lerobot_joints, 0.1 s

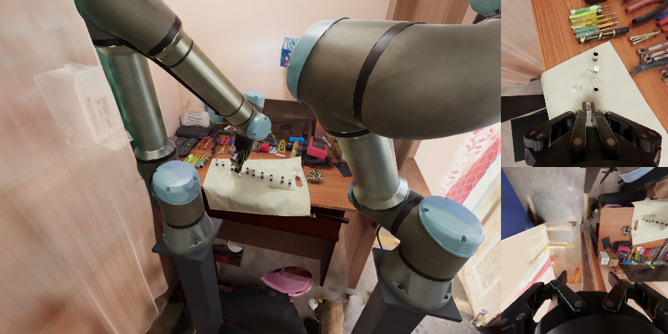R joints 45 -126 110 -95 -71 -40, 374 -376 432, 46 0 -89, 2 100 1, 88. L joints 51 -92 140 -130 -82 67, 347 252 39, -1 21 -98, 96 -26 -7, 10. Camera -434 2 600, 80 20 -56, 24 -97 -1
{"right_j1.pos": 45.0, "right_j2.pos": -125.9, "right_j3.pos": 109.8, "right_j4.pos": -94.6, "right_j5.pos": -71.3, "right_j6.pos": -39.8, "right_grip.pos": 100, "left_j1.pos": 51.1, "left_j2.pos": -91.8, "left_j3.pos": 139.9, "left_j4.pos": -129.8, "left_j5.pos": -81.7, "left_j6.pos": 66.5, "left_grip.pos": 12}

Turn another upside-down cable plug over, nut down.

{"right_j1.pos": 45.0, "right_j2.pos": -125.9, "right_j3.pos": 109.8, "right_j4.pos": -94.6, "right_j5.pos": -71.3, "right_j6.pos": -39.8, "right_grip.pos": 100, "left_j1.pos": 58.5, "left_j2.pos": -92.8, "left_j3.pos": 141.7, "left_j4.pos": -134.7, "left_j5.pos": -91.3, "left_j6.pos": 77.2, "left_grip.pos": 0}
